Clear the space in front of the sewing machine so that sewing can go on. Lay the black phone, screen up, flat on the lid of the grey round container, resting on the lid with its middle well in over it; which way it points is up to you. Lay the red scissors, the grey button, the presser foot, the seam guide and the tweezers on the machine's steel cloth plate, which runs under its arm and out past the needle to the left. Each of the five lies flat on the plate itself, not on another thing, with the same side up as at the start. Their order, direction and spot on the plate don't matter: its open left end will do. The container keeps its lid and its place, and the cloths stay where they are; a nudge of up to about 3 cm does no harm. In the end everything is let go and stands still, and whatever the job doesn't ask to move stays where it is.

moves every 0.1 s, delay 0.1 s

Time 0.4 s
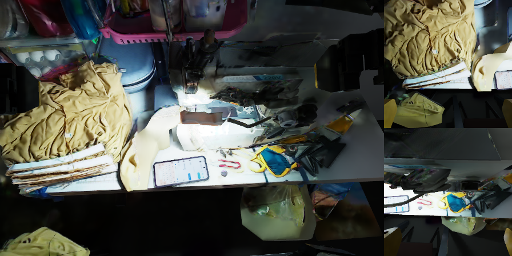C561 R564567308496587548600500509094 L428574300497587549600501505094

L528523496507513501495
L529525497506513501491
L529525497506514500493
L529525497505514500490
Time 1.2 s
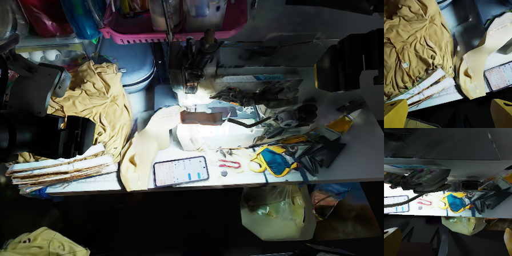C561 R564567308496587548600500509094 L446594300509581558598504480072

L530525497505514499493
L531525497505514499490
L531525497505514499493
L531525497505514499490
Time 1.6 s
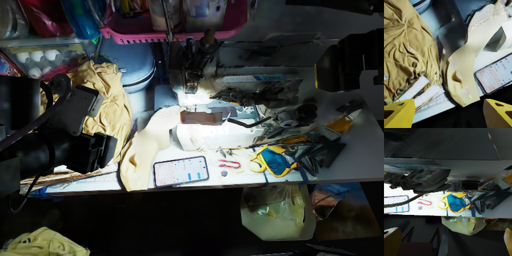C561 R564567308496587548600500509094 L455604300517578560594504467059

L530525497504514498493
L530525497504514498490
L531525498504514498493
L532527498503515499490
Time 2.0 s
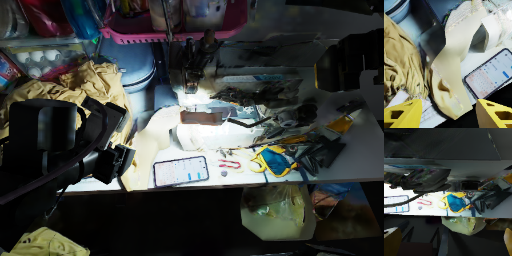C561 R564567308496587548600500509094 L464613300526574561589505455046

L532529497502514499493
L532529497501514499491
L532528497501514499494
L532528498501514500500
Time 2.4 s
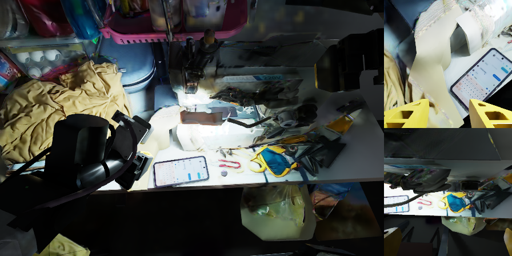C561 R564567308496587548600500509094 L475624301536571560582506443032

L533528498501515500500
L533527498501515500500
L533527498501514500500
L534526499500514500500
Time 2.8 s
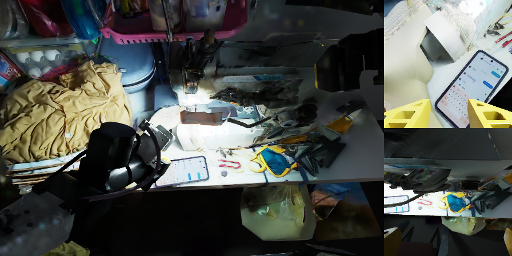C561 R564567308496587548600500509094 L484632302544570557575507434032

L534526499500514500500
L534524501500514500500
L537520503501515499500
L539516507502515499500
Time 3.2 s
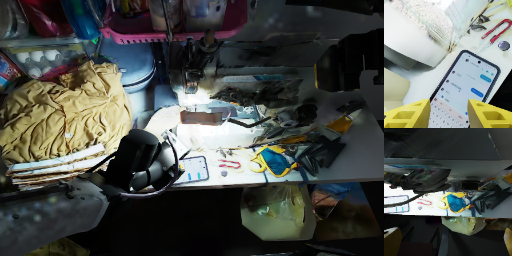C561 R564567308496587548600500509094 L493643302549571550566507425032

L543511512504515498500
L543510513504515498500
L541510511504514498500
L532504509504511497500
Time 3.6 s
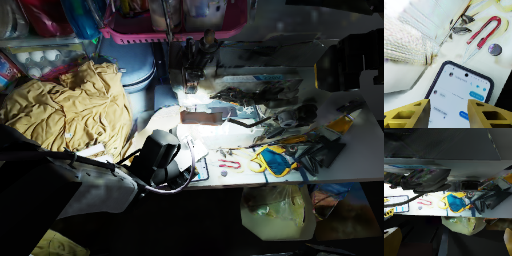C561 R564567308496587548600500509094 L504650304554572543556507418032

L529502508503510497500
L527501508503509498500
L528502508503509498500
L525501507503509497500
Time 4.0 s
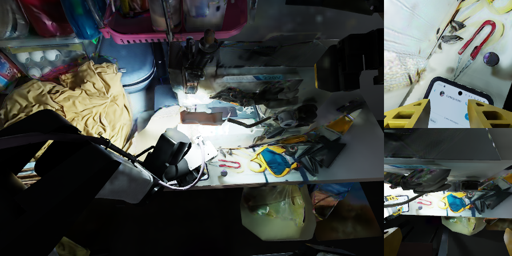C561 R564567308496587548600500509094 L510654305557572540550507414032

L521498506503507497500
L519497506503507497500
L520497506503506497500
L520497506503506497500
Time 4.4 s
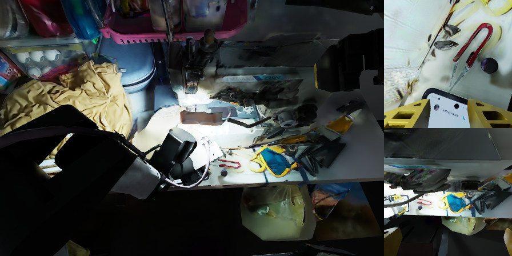C561 R564567308496587548600500509094 L513656306559571538547507412032

L520498505503506498500
L519498505503507498500
L517497505503506497500
L514495504503505497500
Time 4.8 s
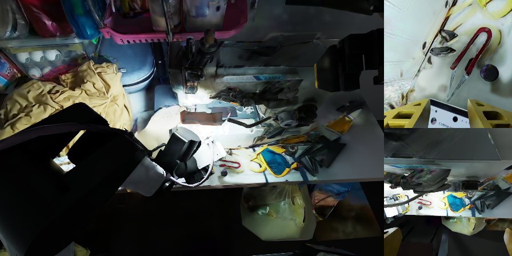C561 R564567308496587548600500509094 L516658307560571536545508411032

L513494503502504497500
L512494504502504498500
L512493504503504498500
L512494503502504498500
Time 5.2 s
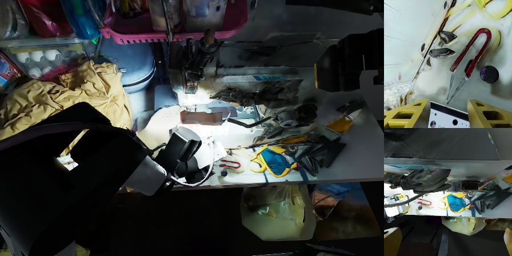C561 R564567308496587548600500509094 L517658307561571536544508411032

L509496501501503498500
L505499500
L502500500
hold
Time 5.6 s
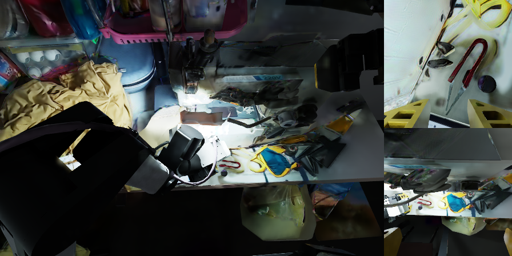C561 R564567308496587548600500509094 L519657308563569535541508409032

L501499501
hold
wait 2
L504505501
L507509502500501500500
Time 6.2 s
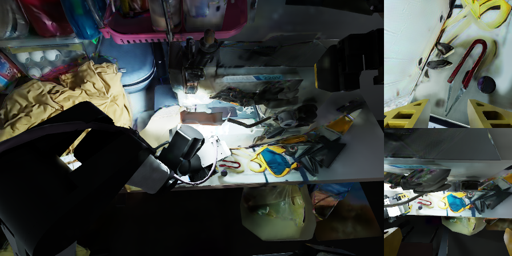C561 R564567308496587548600500509094 L519657308563569535541508409032

L506510501
L503509501
L503507502
L503507502
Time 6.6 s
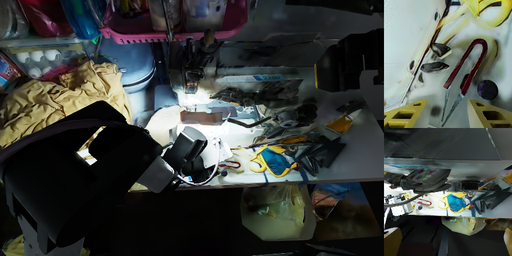C561 R564567308496587548600500509094 L522660308564569534540508409032

L502506502
L502506502
L502506503
L502508502
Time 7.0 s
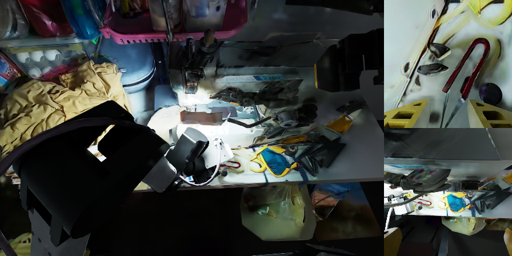C561 R564567308496587548600500509094 L522662309564569534539508409032

L500506502
L499503501
L498503500
L497503500
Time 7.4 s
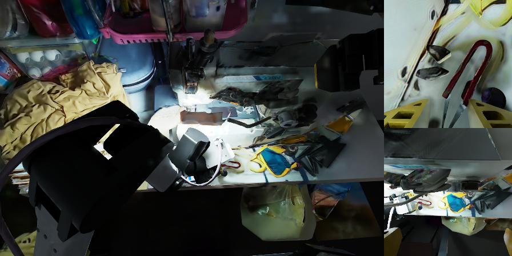C561 R564567308496587548600500509094 L523663309564568534539509408032

L498503500
L498503500
L497503500
L497503500
L498503500
L498503500
L498503500
L498503500
L498502499
L498502499
L498502499500500501495
L498502499500500501495
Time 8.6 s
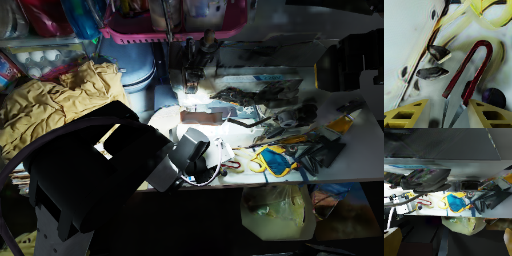C561 R564567308496587548600500509094 L523663309565568534540508409031

L498502499500500501494
L498502500500500501494
L497502500500500501494
L497502501500500501494
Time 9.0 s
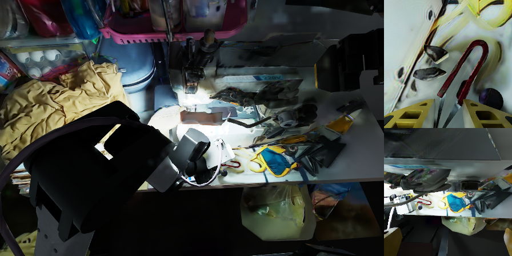C561 R564567308496587548600500509094 L524663309565568533539508408022

L497501501501499501494
L498501501501500501494
L498501501500500501495
L498501500500500501495
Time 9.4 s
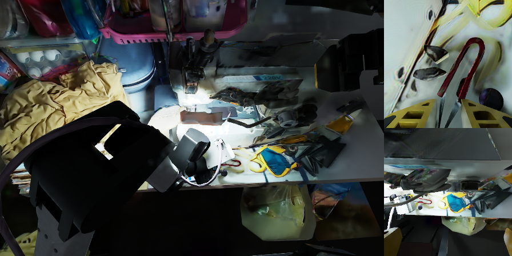C561 R564567308496587548600500509094 L524663309565568533539508408020

L499498500500500501507
L500495501
L500490501
L501484503
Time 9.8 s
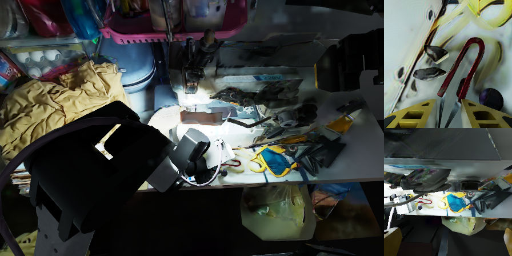C561 R564567308496587548600500509094 L524663309565569533539508408020

L501478503
L502473503
L505474504503500498500
L507475505504501496500
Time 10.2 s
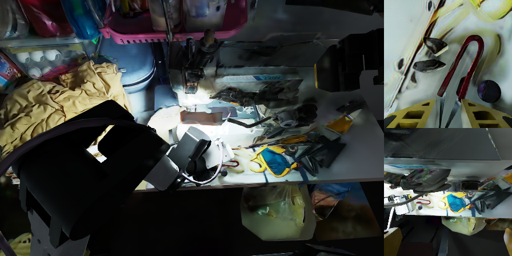C561 R564567308496587548600500509094 L522663308561573532540507408020

L508475506505501495500
L508475506504501495500
L508475506504501495500
L508475506504501495500
L508477505504501495500
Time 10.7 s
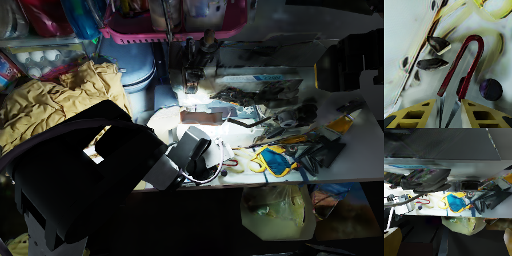C561 R564567308496587548600500509094 L522661308560573533541508409020

L506485502502502496500
L504493500
L503498498
L503498498
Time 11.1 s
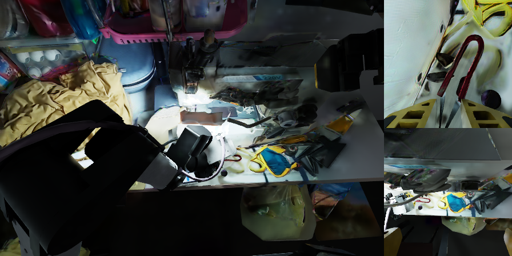C561 R564567308496587548600500509094 L523657310562570535540510409020

L502499499
hold
hold
hold
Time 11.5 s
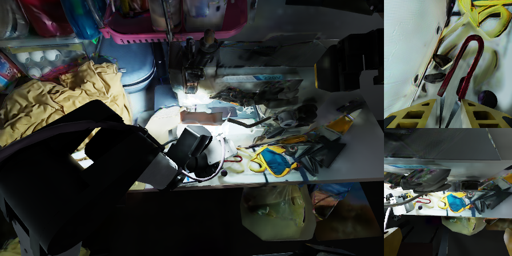C561 R564567308496587548600500509094 L523657309563570534539508408020

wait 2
L495496499501499499500
L490492497501499498500
L478486493501499496500
L469483492501498495500
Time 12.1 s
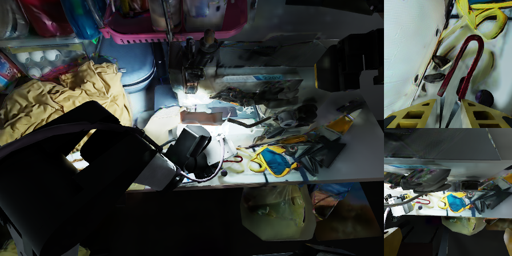C561 R564567308496587548600500509094 L523655308565568534539509408020

L458478491501497494500
L453475489501498494500
L447470490501498494500
L445467492500499494500
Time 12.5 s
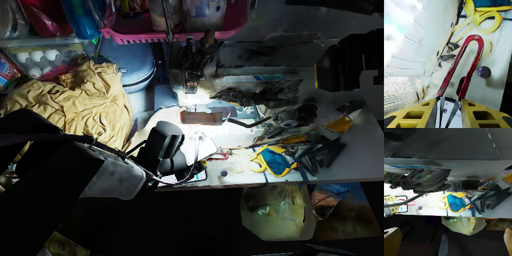C561 R564567308496587548600500509094 L507644306568562539544508411020

L444467496498500496500
L446466501498501497500
L456470509499502498500
L468471519501503499500
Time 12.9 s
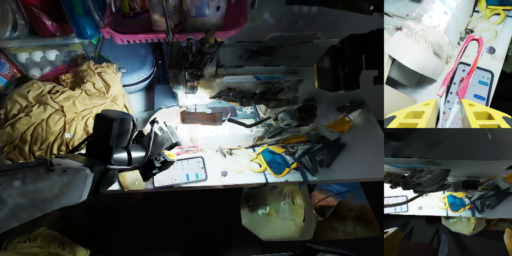C561 R564567308496587548600500509094 L488635306566564539549501413020

L474472525502503500500
L475476529501502501500
L476480534500501502500
L485488527
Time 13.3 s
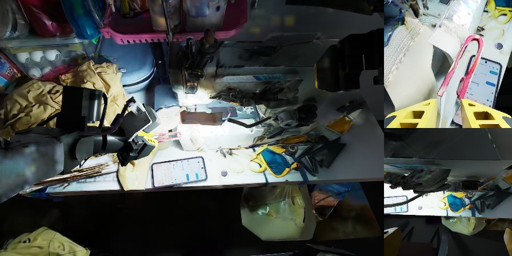C561 R564567308496587548600500509094 L478627313565566537550499413020

L487498527498501502500
L486503528495500502500
L485504538494499502500
L487504542495498502500
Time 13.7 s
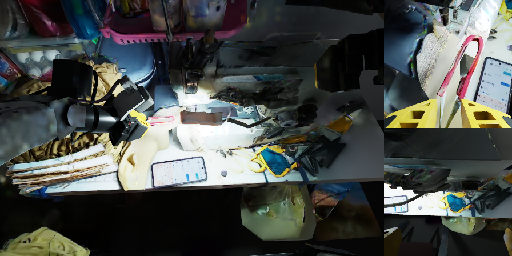C561 R564567308496587548600500509094 L473623323563569535550498414020

L492506543495498501500
L495508540494497500500
L495510529495497500500
L497512524495497499500
